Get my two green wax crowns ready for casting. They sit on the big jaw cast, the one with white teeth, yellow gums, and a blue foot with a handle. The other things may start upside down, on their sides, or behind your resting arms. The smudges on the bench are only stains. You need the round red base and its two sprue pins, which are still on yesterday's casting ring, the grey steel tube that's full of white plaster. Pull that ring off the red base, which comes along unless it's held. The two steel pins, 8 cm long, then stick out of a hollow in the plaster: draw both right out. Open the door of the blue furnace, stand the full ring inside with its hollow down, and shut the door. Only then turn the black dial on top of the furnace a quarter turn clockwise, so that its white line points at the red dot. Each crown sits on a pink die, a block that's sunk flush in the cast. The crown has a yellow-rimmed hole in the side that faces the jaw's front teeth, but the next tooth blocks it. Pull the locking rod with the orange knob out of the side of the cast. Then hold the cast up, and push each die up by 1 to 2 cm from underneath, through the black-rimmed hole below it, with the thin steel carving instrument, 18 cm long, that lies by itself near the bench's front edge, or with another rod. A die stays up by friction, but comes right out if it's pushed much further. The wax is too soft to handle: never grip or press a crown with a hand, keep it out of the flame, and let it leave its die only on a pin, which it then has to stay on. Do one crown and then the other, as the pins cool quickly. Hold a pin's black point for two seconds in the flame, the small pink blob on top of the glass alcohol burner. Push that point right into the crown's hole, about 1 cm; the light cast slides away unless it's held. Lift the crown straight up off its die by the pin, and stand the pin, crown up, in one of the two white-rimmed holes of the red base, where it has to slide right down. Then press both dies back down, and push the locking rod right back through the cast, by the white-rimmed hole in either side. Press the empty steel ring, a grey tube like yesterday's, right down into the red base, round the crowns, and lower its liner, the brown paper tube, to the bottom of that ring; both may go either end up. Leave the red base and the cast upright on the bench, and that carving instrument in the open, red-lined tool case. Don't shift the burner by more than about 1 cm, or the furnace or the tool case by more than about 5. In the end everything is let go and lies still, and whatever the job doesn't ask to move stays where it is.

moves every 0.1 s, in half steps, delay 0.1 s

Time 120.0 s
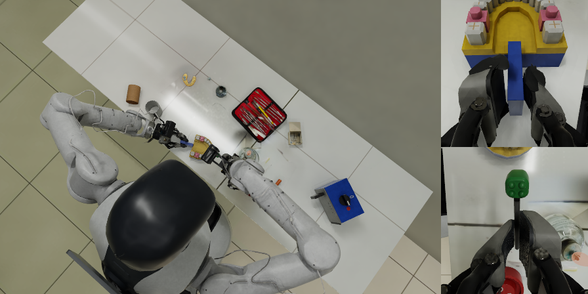C579 R508809299469587537560488579004e571723218 L466831321592525471470500405013e369746329

R584500458523522523497
R579502459522522525497
R580506457524524527497
R581510453524524527497e475542369
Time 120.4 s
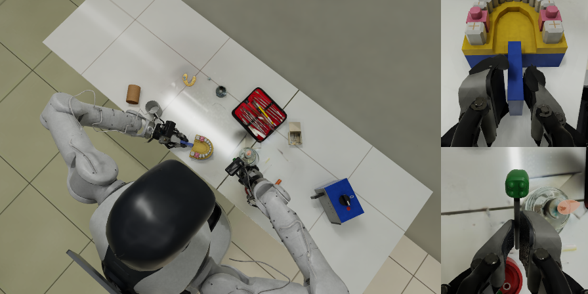C579 R522807293462574556572485568004e575728192 L466831321592525471470500405013e369746329

R573516451524526527497e470538388
R568518454525526529497
R552526454525524529497
R544534452526524528497
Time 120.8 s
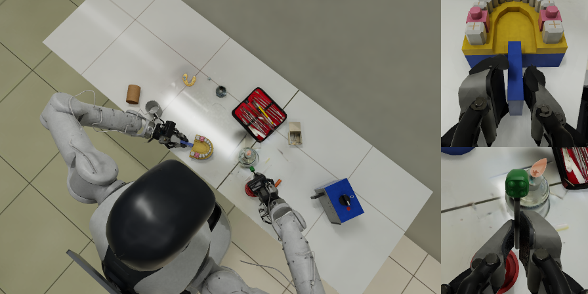C579 R536807286460551576584488552004e570735169 L466831321592525471470500405013e369746329

R525538453526522528497
R516542455526522526497
R498546462529520524497
R488550468529520522497
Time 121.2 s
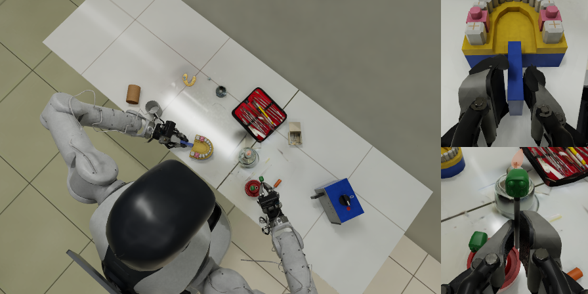C579 R543811278467523591593495535004e568738165 L466831321592525471470500405013e369746329

R481546476521516514497
R481540485514512508497e497550528
R487522494507506506497
R495512497
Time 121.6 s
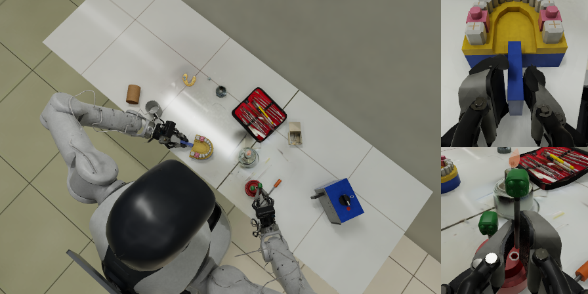C579 R542817274478501597597500522004e569748173 L466831321592525471470500405013e369746329

hold
hold
R503506497
R503510495
R502512499
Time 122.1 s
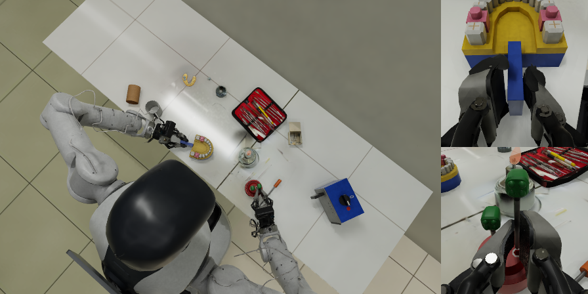C579 R541819273478501598598501522004e568750174 L466831321592525471470500405013e369746329

R499512502
R497512505
R498512506
R499514502
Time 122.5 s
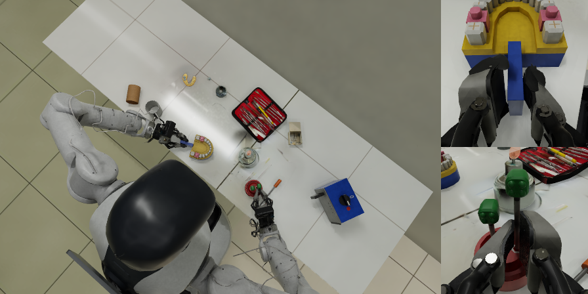C579 R541821274478501598598501522004e568751175 L466831321592525471470500405013e369746329

R500516500
R500512500
R500506500
hold
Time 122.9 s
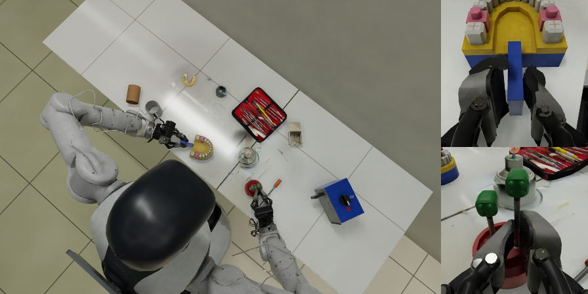C579 R541823274478501598598501522004e568752176 L466831321592525471470500405013e369746329

hold
hold
R506500502498500499517
R510500503498500499517
R506500502500500500512
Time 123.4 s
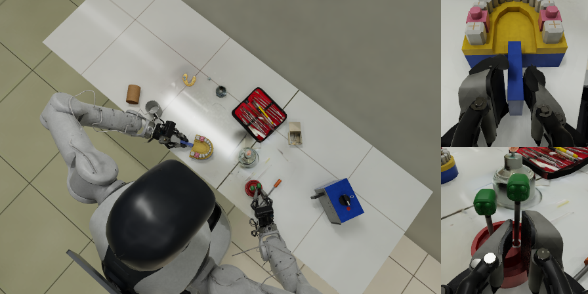C579 R541823274478501598598501522012e568752176 L466831321592525471470500405013e369746329

hold
R507500475
R511500449
R517506451482512499500
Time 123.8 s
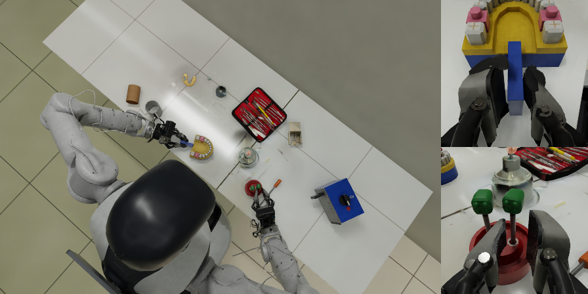C579 R543822271478500598598501522019e568751174 L466831321592525471470500405013e369746329

R519508468463522498500
R527496493457530505507
R535494507453534512507
R536490522454534517509
